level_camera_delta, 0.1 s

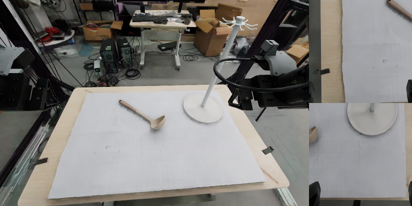R 257 246 230, -4 89 46, 100 1 7, 98. L -287 244 212, -3 88 47, 100 0 5, 98. Camera 554, 2 75 66, 100 -3 0

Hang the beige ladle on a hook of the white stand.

L505504507500497500493
